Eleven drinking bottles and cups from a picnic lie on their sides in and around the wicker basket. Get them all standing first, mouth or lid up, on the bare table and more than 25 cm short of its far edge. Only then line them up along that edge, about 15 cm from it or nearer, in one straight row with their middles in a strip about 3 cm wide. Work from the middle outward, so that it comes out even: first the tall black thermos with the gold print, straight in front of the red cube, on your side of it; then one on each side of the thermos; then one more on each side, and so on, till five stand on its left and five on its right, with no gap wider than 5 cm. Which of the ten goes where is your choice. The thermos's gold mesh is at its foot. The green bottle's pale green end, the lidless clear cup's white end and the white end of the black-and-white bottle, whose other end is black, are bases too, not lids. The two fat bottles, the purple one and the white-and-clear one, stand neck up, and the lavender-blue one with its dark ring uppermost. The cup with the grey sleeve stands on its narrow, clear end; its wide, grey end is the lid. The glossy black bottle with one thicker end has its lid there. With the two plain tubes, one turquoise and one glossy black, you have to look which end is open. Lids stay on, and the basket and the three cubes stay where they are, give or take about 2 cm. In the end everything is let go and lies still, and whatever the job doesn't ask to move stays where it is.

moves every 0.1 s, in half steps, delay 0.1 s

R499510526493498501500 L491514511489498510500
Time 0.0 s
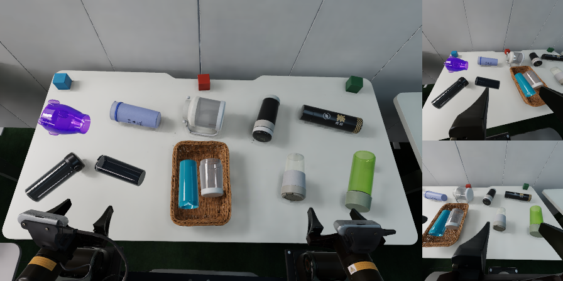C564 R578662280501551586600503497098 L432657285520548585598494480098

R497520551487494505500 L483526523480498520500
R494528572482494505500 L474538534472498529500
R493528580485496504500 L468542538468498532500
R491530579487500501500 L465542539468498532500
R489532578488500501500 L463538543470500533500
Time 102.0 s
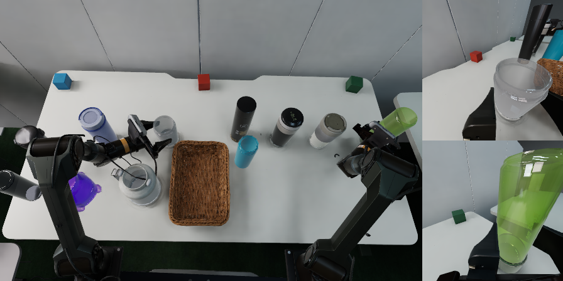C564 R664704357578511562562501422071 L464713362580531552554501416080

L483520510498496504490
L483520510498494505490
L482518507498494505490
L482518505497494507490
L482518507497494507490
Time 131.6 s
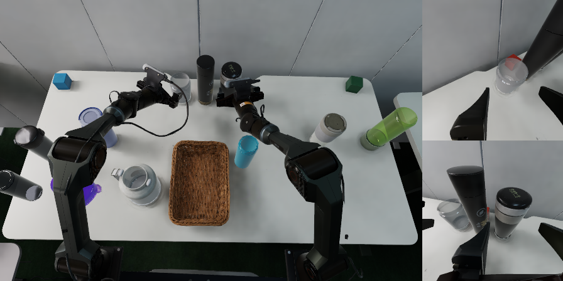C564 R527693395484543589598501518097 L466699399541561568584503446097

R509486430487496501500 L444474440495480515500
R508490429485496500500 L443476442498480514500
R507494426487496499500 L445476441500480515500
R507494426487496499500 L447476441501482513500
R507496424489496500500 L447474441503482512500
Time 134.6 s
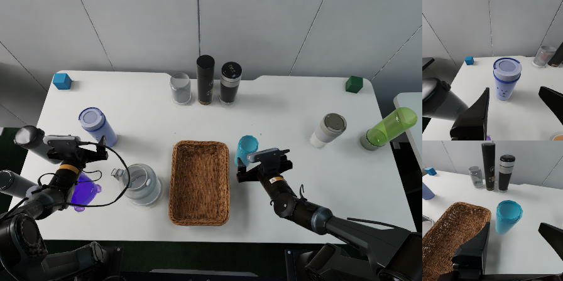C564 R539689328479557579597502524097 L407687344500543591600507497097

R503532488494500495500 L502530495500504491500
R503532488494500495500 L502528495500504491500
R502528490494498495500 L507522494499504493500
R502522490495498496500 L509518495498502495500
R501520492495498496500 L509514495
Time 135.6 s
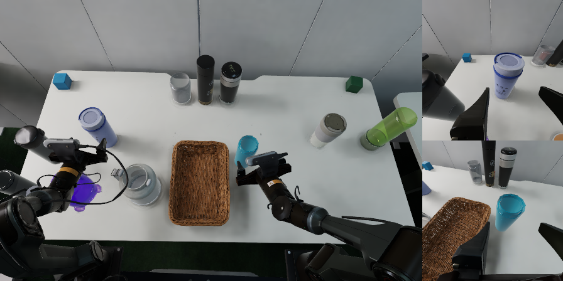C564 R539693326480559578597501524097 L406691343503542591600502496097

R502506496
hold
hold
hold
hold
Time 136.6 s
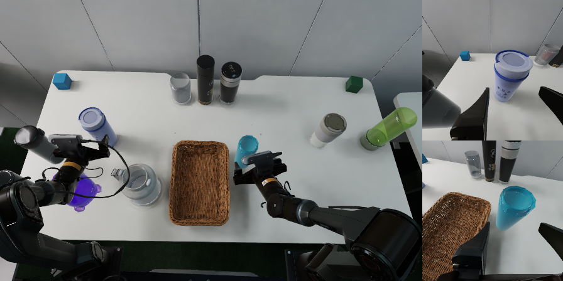C564 R538700328482562576597500524097 L406695349503544590600499496097

R486514546 L501510551
R490506537 L500506539
R492504532 L500504535
R493502530 L500502530
R494502528 L500500529
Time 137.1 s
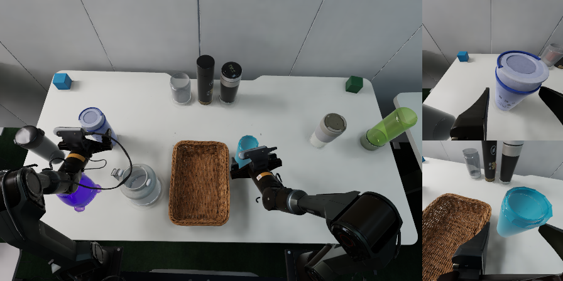C564 R536705334481562576597500524097 L406699356503544590600499497097

R492500527 L502500525
R493500525 L500502524
R496496520 L501500518
R496496520 L501500518
R495496522 L502498521
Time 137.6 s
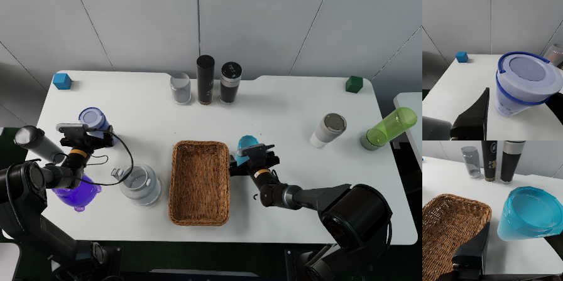C564 R535707337481562576597500524097 L406700360503544590600499497097

R495496522 L501498518
R496492518 L501496513
R498490514 L500496509
R499490513 L499496506
R499490513 L499496506
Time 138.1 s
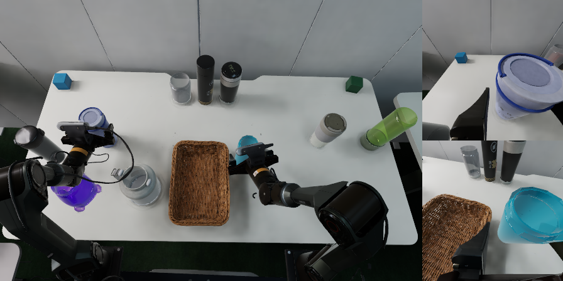C564 R535708338481562576597500524097 L406701361503543590600499497097

R499490513504500502460 L499498506501502503460
R499492508504500502460 L500498504501502503460
R500496504502500501460 L501500503499502502460
R499498502502500501460 L500500500500500500460
R499498502500500500460 L500500500500500500460
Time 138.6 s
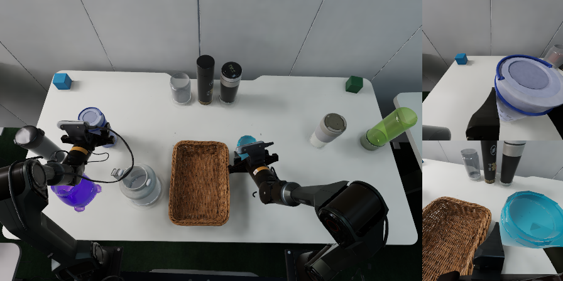C564 R535707339481561577597501524064 L406700362503543590600500496074

R499498502500500500460 L500500500500500500460
R499498502500500500460
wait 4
R502472501 L502474501
R505446504 L502448501
R510442531499498497490 L518444519498504499490
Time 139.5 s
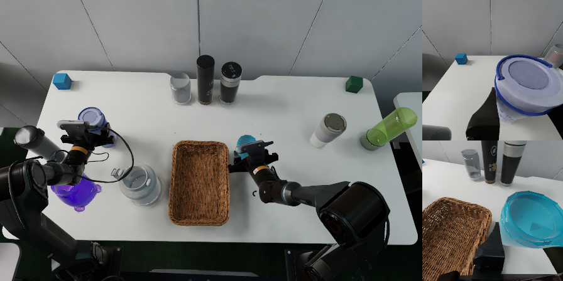C564 R534705339480561577597501524063 L406700362503544590600501496074

R516450557497498497490 L536438542502510501490
R518470574496498494490 L551438562507514499490
R518480578494498493490 L555444568509514500490
R518490578494496495490 L556452571510512498490
R518498578494496495490 L556460571508512497490
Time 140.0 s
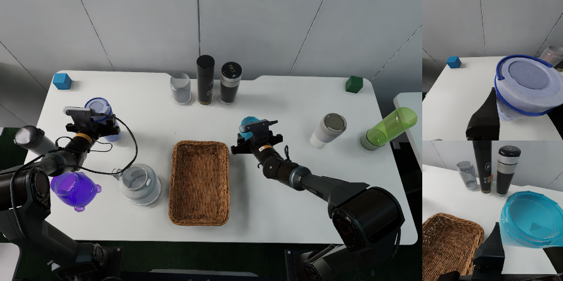C564 R537696353482562576597499524063 L413695369508549587600501490074

R518502578494496495490 L555468568508510497490
R517502580496494494490 L556470566508510497490
R517502580496494498490 L558468567508510497490
R518500578496494498490 L557466569509510495490
R518500578498492499490 L556464571511510496490
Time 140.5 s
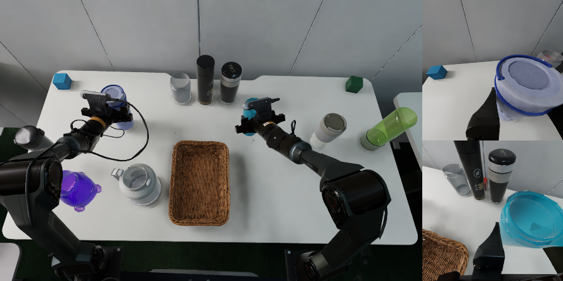C564 R541697370481565574597499525063 L424695382515550585599500483074

R518500578498492499490 L557464569512510497490
R517500580501490498490 L558464567512510499490
R518500578503488499490 L559464568512508499490
R518498578504488502490 L559462568512508497490
R518498578503488503490 L559462568512508497490
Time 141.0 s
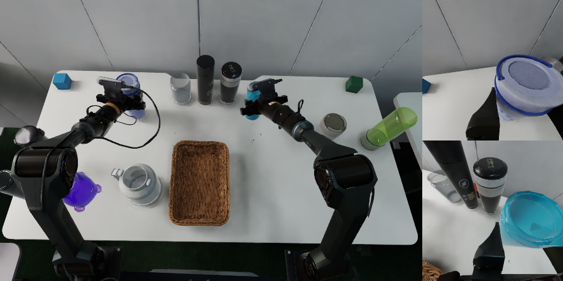C564 R546697388478565573595499530063 L434695394519550585597501477074

R515498579505488504490 L558462567513508495490
R511500579505486504490 L558464567512508497490
R501506572505484502490 L555470564512510497490
R492512562505482502490 L549474557512508497490
R487512549504484502490 L541474547513508495490
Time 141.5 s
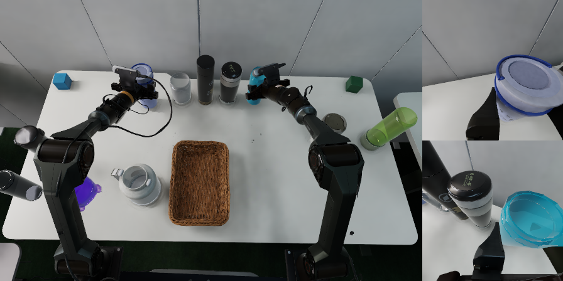C564 R549698405471561573593500537063 L444697406523548584596501473074

R486514527501488503490 L528474530513506495490
R489512510501494503490 L518472519513504495490
R493516501 L511474514512502497490
R496518500 L510482511511502496490
R496518498 L509486510511502496490
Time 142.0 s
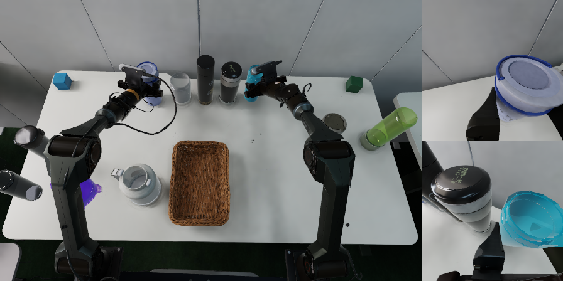C564 R548702410466560572590500543063 L448700410525547585596501471074

R498518499 L509492509509502495490
R501520498 L508496506508502497490
R501520498 L506502505506502496490
R499514497 L505502504
R500514496 L504504502
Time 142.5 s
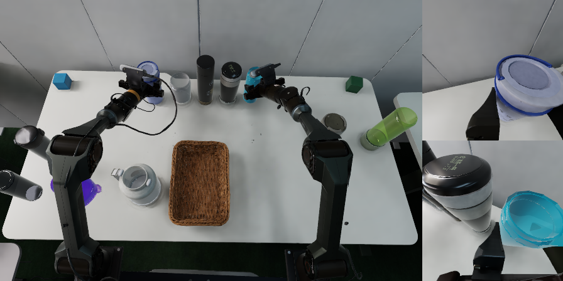C564 R547706410465560573590500543063 L448700411526543586595501470074

R500514496 L502508501
R500510496 L502508501
R499508497 L500508500
R500508496 L500508500
R500506496 L501508498
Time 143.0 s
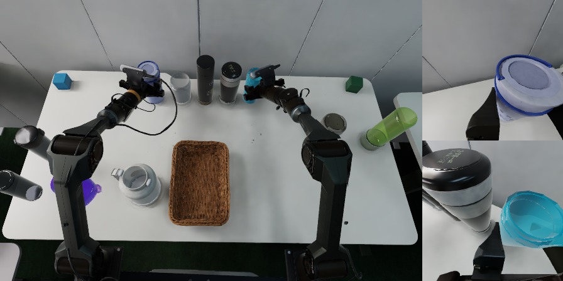C564 R547707410465559573590500543063 L449700412527542587595501470074

R500506496 L501508498
R500506496 L500508500
R500508496 L501508498
R500506496 L501508498
R500506496 L499508497
R500506496 L499506497
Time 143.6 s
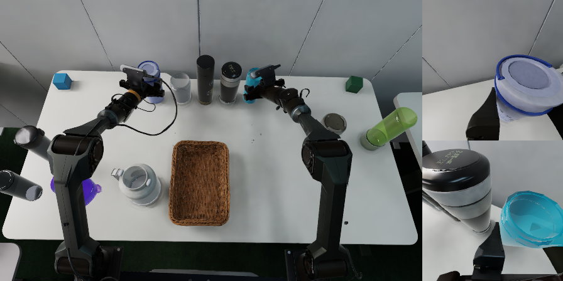C564 R547707410466559573591500542063 L449700412527541587595501470074

R499506497 L499506497
R499506497 L499508497
R499506497 L499506497
R499504497 L499506497
R499504497 L499506497
R499504497 L499504497
R499504497 L499506497
R499504497 L499506497
R498504499 L498506499
L500504500
L501504498
L500504500
L500504500
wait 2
R500502500498498499525 L500504500499498502524
R500502500498498499525 L500504500499498502524
R500500500500498500521 L500502500497500501521
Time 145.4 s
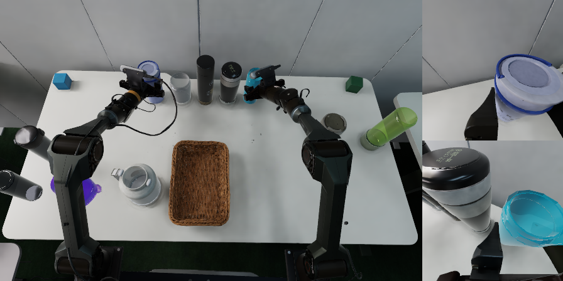C564 R548708409466560572590500543075 L449702411527543586595501470086

R500486504 L503478503
R501478507505502502500 L504458511510502498500
R501478507 L502458510512500499500
R502480505 L502462510510500498500
R507474494 L498464495508500497500
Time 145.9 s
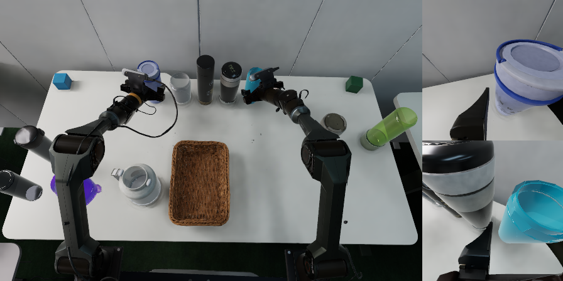C564 R547710409465561571590501544087 L448705411526545585596501471097

R512468483 L494470480
R518466469 L488476464
R523466462 L483482455
R526462457 L482484448
R526458450 L476480446
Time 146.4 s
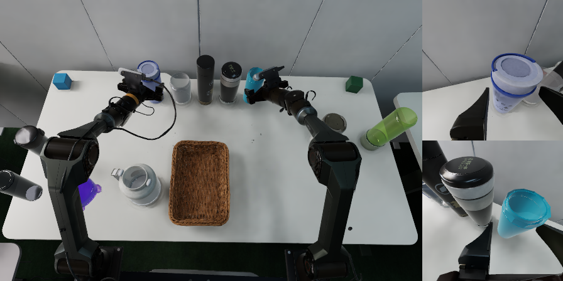C564 R550702404465560572590501544087 L448698405527542586595501469097

R513464440497500497500 L473482442496496500500
R499470429494500495500 L470482439493492501500
R478482427492498494511 L467488437491488500500
R465488427492496492511 L463496435487486501500
R446494430492492492506 L458504433484484502500
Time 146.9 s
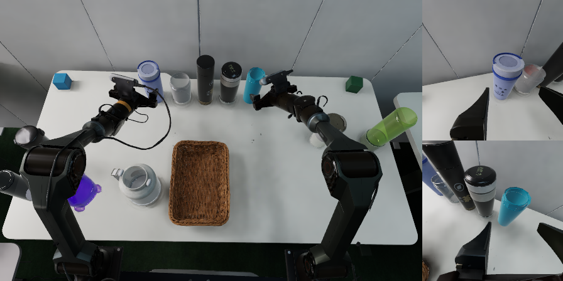C564 R552694392467562571590499543095 L444691394525544586596500472097

R439496431494492493500 L456510432481482503500
R437496435494492493500 L454510431483482503500
R436496437496492494500 L456510432483482503500
R435496438495490496500 L457510430483484503500
R435496438497490497500 L457512430482484501500
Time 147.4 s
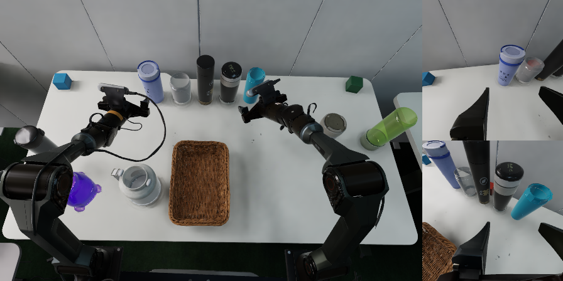C564 R540692378465566567588498548097 L437689381516551585598500482097

R435498440497490497500 L455512429482484501500
R435498440499490497500 L457514430482484501500
R435498440500488496500 L457514428482486501500
R437498439499488497500 L457514428482486501500
R437496439501490498500 L457514428482486501500
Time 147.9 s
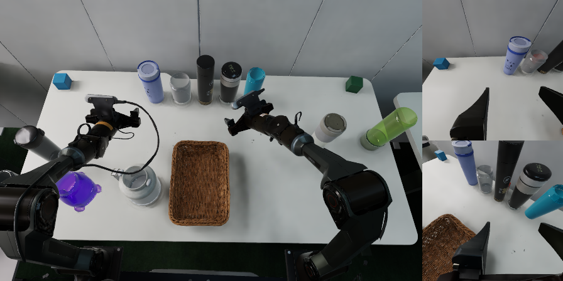C564 R527691366461567563584498555097 L430687368508557582600499491097

R437498439501490498500 L457512428482486501500
R435498440503488499500 L458512427482486501500
R435498440503488499500 L458514427482486501500
R437496441503488499500 L460514427482486501500
R437496441502488501500 L461514426483488499500
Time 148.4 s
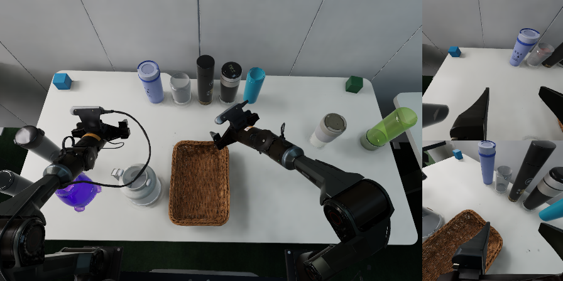C564 R514689354456567560579497561097 L422686355500563577600499501097

R437496439504488502500 L461514426483488499500
R435496438504486502500 L461516426483488499500
R435496438504486502500 L463516426483490499500
R435496438505486504500 L464516425484490497500
R437494439505486504500 L464514425484490497500
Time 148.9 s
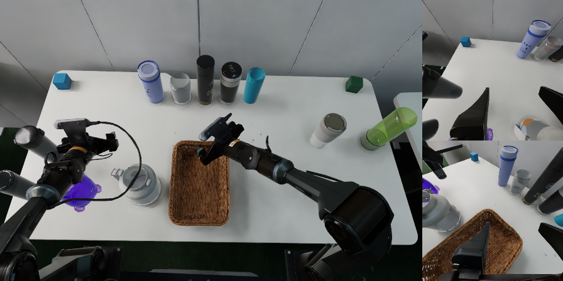C564 R501688342449565556573498569097 L414685342494568573600499509097

R437494439505486504500 L466514424485490495500
R437496439506484507500 L468516424485490495500
R437496439506484507500 L470516425485492495500
R435496438506482507500 L470516425485492495500
R435496438505482509500 L472516424485492495500
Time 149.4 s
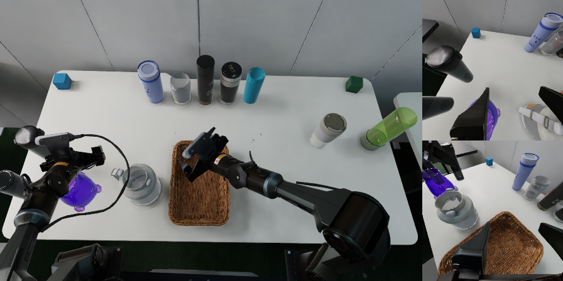C564 R488686330441562552566499575097 L407684329490572568599499516097

R434498438505480509500 L474516425486492496500
R434502438505480509500 L474516425487490494500
R434506438505480509500 L476516426487490494500
R433508435505480509500 L479516425487490494500
R452510455504486506500 L492516448489496495500
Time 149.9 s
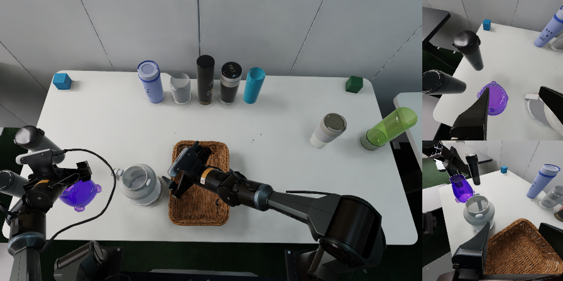C564 R476684318431556546556500583097 L399683315484575564597500525097

R456510461502488505500 L494516454489496495500
R457510463502488505500 L495516456492496494500
R454508462504488506500 L493516453492494494500
R462502472505490504500 L501516468494498495500
R466498478504492506500 L504514476494498493500
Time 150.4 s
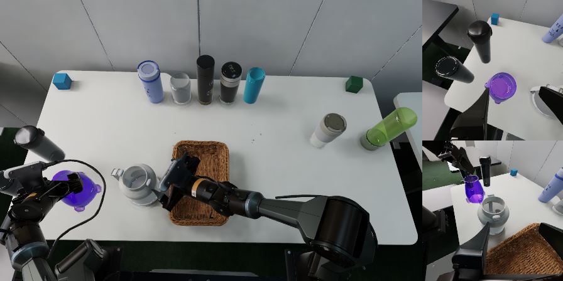C564 R468686310426554541549501587097 L395683306480577560596501530097

R469498482504492506500 L505514478494498493500
R467500481504492506500 L503514477494496493500
R469500482505492504500 L504514480494498493500
R471500483503492503500 L506514481494498493500
R472500483503492503500 L508514482494500493500
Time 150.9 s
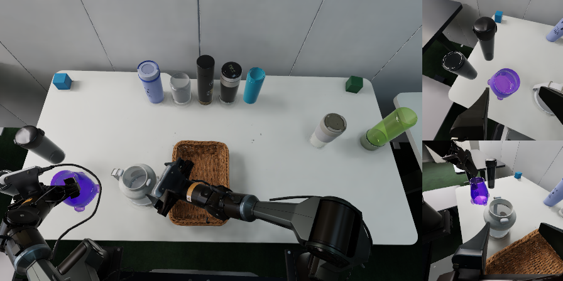C564 R464686307424552539546501589097 L393683303478578558595502532097

R474500484502494505500 L507514484496500494500
R475502482502494505500 L507514484496500494500
R480500487503494503500 L509514489497500492500
R483500490503496503500 L511514494497500492500
R485498493 L512514497497500492500
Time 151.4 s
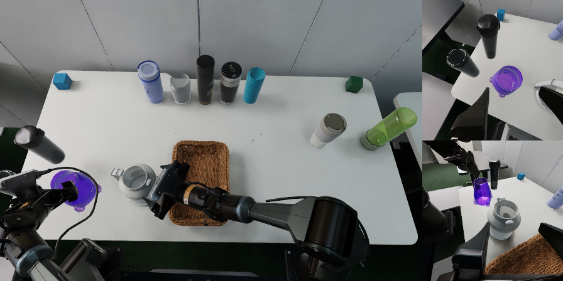C564 R462686305422550537544501590097 L393683300477579557594503533097

R487500494 L512512497497500492500
R487500494 L511512496499502493500
R487500494 L511512496498502495500
R491500496 L510512498498502495500
R495500498 L507508499
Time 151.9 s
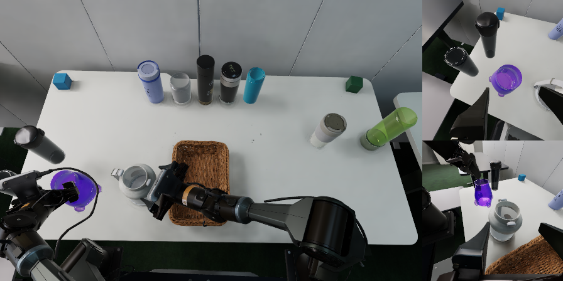C564 R460686305421550537543501590097 L393684300478579557594502533097

L504504500
hold
hold
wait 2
R480510511 L495524515
R461522520 L492548532
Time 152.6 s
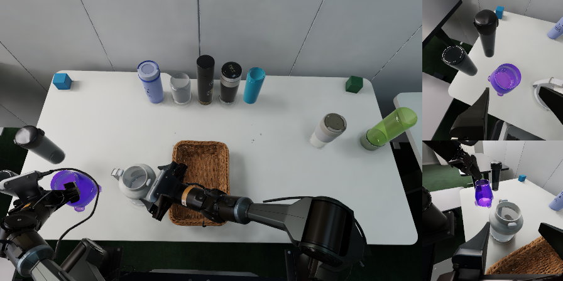C564 R460686305421549537543501590097 L394685300480579557595501533097

R460522521 L487550534
R462524522 L480546535
R463522523 L478540534
R466522522 L479536532
R477520518 L481528522
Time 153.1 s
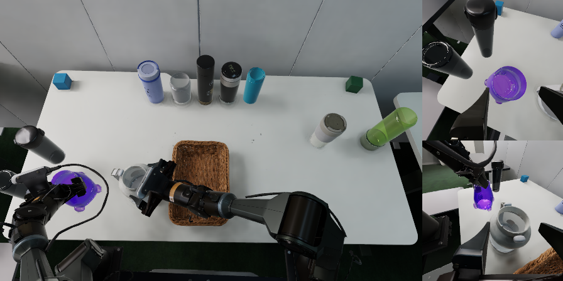C564 R451691308421548537542500591097 L393694306481579558594499533097

R484518517 L485520515
R486516516 L489516510
R487514514 L490514509
R490514513 L490512507
R492514512 L491512505
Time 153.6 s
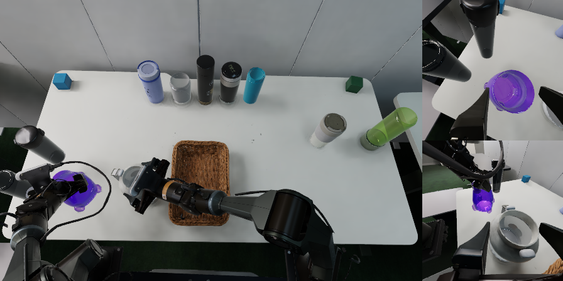C564 R446694310420548537542500591097 L392698310481579558594498534097

R498510510 L492510503
R498510510 L493510501
R495512511 L493512501
R498510510 L495510502
R500510509 L496508500
